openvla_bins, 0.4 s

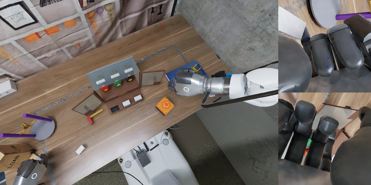R 177 -58 575, 0 -48 88, 100 1 0, 42, tips -53 -133 240, -51 -187 240, -11 -127 172, 11 -127 167, 23 -134 139. L -507 341 628, -73 -17 66, 47 -83 30, 41, tips -75 140 220, -76 195 222, -32 148 128, -13 151 125, 2 166 111. Camera 776, 0 -33 -94

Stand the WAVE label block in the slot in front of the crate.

128 128 128 128 128 128 116 128 128 128 128 128 128 128 128 128 128 128 128 128 128 128 109 142 123 128 127 128 0 128 128 128 128 128 128 128 128 128 128 128 128 128 128 128
